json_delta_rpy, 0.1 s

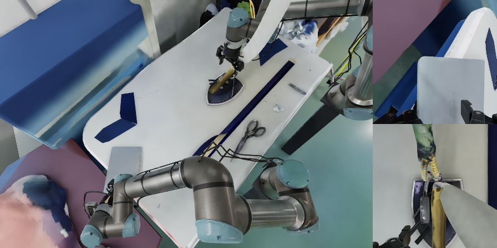R 517 54 179, 0 0 -100, -100 1 0, 88. L 529 815 18, 47 -53 -70, 48 -51 71, 60. Camera 125 715 1107, 32 -29 -90, -73 -69 -4

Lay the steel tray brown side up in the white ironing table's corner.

{"right": {"position": {"x": 0.4, "y": 0.2, "z": -12.7}}, "left": {"position": {"x": 3.3, "y": -3.4, "z": 20.6}, "grip": 0.22}}
